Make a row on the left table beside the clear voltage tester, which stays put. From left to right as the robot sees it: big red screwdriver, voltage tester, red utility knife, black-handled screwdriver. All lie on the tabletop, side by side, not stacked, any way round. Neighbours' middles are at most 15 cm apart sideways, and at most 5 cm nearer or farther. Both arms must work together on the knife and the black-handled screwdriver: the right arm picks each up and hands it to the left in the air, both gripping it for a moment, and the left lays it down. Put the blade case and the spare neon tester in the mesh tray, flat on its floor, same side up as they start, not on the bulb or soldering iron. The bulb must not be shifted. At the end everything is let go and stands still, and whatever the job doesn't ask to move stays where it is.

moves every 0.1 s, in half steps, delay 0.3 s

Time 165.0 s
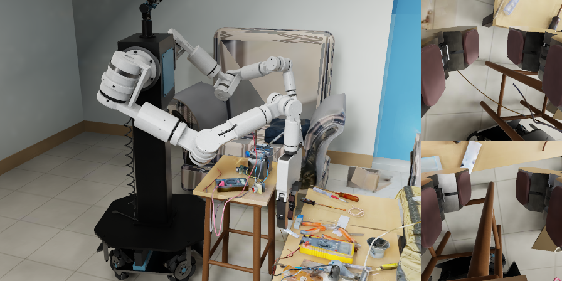C520 R567718632499600500449499414063e492631611 L604701759515590459479462410040e521628845 E500539

B498497518
B498498512
B499499507
hold
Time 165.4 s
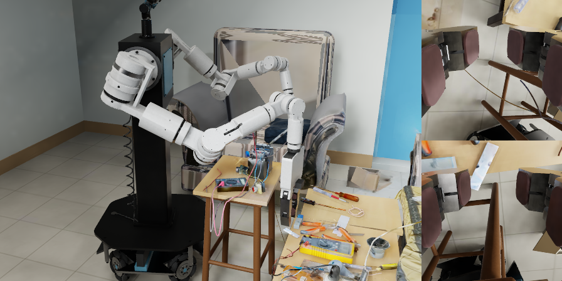C520 R570718637499600500452499412064e496631612 L602701765517590460482462409040e517628848 E500539

hold
hold
hold
hold
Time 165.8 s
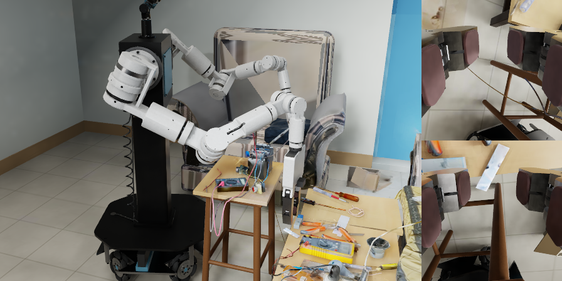C520 R572718639499600500454499411063e498631613 L602701768517590460484462409040e514628849 E500539

hold
hold
hold
hold
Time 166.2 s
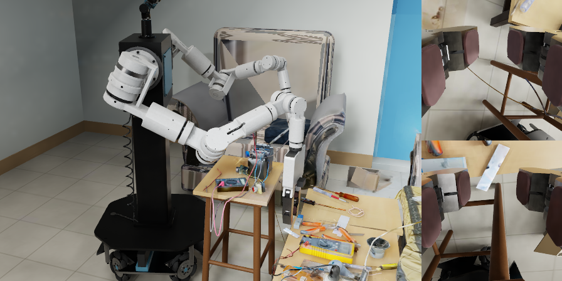C520 R572718639499600500454499411063e498631613 L602701768517590460484462409040e514628849 E500539

hold
hold
hold
hold
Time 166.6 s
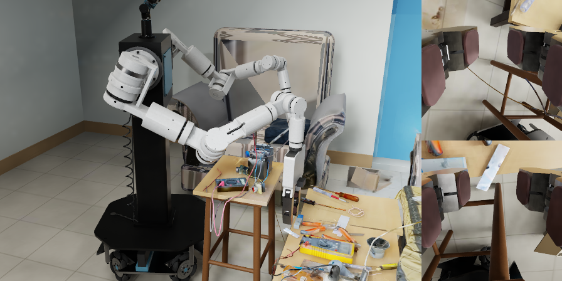C520 R572718639499600500454499411063e498631613 L602701768517590460484462409040e514628849 E500539

hold
hold
hold
hold
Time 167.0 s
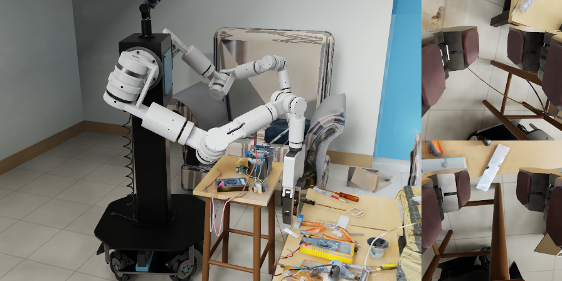C520 R572718639499600500454499411063e498631613 L602701768517590460484462409040e514628849 E500539

hold
hold
hold
hold
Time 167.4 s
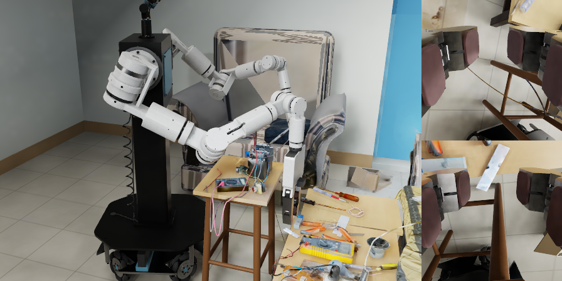C520 R572718639499600500454499411063e498631613 L602701768517590460484462409040e514628849 E500539

hold
hold
hold
hold
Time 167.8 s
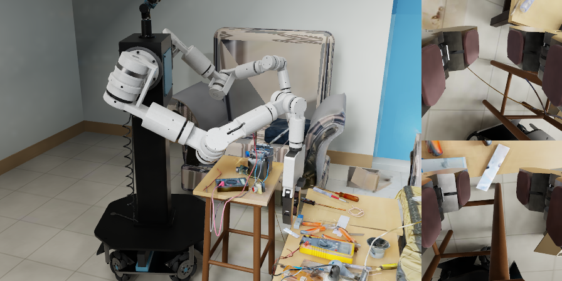C520 R572718639499600500454499411062e498631613 L602701768517590460484462409040e514628849 E500539

hold
hold
hold
hold
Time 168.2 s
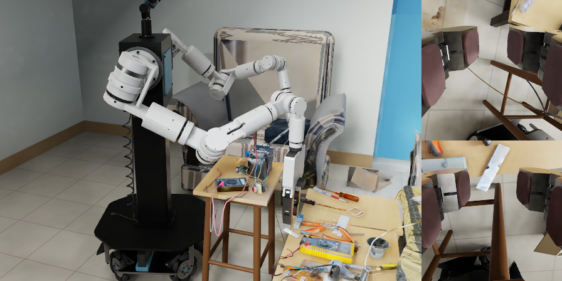C520 R572718639499600500454499411062e498631613 L602701768517590460484462409040e514628849 E500539

hold
hold
hold
hold
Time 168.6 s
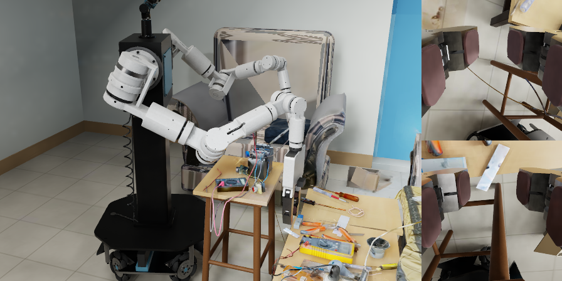C520 R572718639499600500454499411061e498631613 L602701768517590460484462409040e514628849 E500539

hold
hold
hold
hold
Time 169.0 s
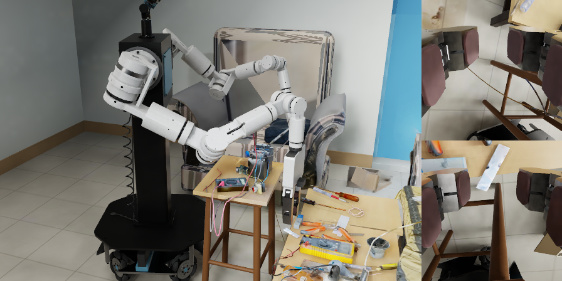C520 R572718639499600500454499411061e498631613 L602701768517590460484462409040e514628849 E500539

hold
hold
hold
hold
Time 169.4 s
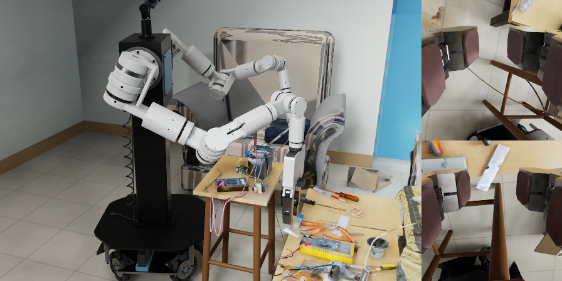C520 R572718639499600500454499411060e498631613 L602701768517590460484462409040e514628849 E500539

hold
hold
hold
hold
